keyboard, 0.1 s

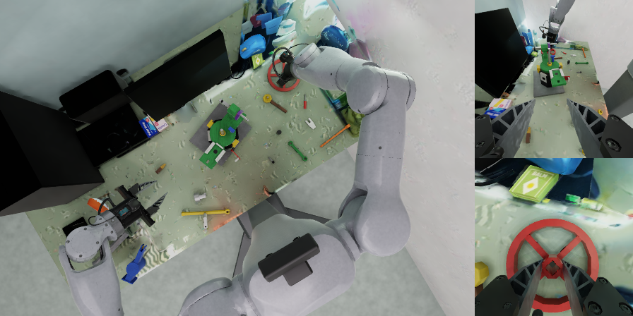R 186 1137 377, -19 96 19, 70 0 71, 25. L -234 903 -54, 60 58 55, 67 0 -74, 46. Camera 1154, 0 100 4, 100 0 0

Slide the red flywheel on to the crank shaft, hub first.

R> a1 r11 x25
